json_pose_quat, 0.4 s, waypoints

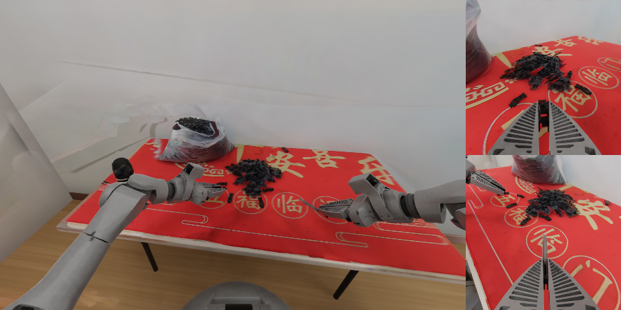R 328 -291 91, 56 44 -71, 67 -74 7, 6. L 451 73 65, 59 -61 -53, -71 -70 1, 17. Base. Camera -118 24 605, 84 0 -55, 0 -100 1
{"right": {"position": [0.328, -0.291, 0.091], "rotation": [0.106, -0.857, -0.344, -0.368], "gripper": 0.006}, "left": {"position": [0.451, 0.073, 0.065], "rotation": [0.191, 0.809, -0.335, 0.443], "gripper": 0.017}, "base": [0.000, 0.000, 0.000]}

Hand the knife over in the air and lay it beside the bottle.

{"right": {"position": [0.324, -0.244, 0.101], "rotation": [0.099, -0.827, -0.408, -0.375], "gripper": 0.000}, "left": {"position": [0.473, 0.109, 0.042], "rotation": [0.202, 0.798, -0.361, 0.439], "gripper": 0.000}, "base": [0.000, 0.000, -0.001]}
